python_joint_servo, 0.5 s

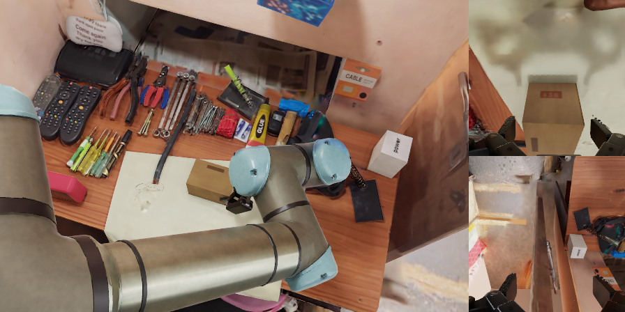R joints 45 -128 111 -94 -69 -41, 371 -355 434, 49 2 -87, -3 100 1, 87. L joints 37 -71 110 -100 -70 -148, 426 127 67, -1 57 -82, -100 -1 0, 87. Camera 131 18 909, 39 13 -91, 31 -95 0
right.servo_j([0.793, -2.232, 1.934, -1.647, -1.213, -0.716])
right.gripper.move(0.087)
left.servo_j([0.650, -1.247, 1.925, -1.749, -1.216, -2.576])
left.gripper.move(0.087)

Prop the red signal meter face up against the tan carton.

left.servo_j([0.642, -1.272, 1.865, -1.653, -1.227, -2.588])
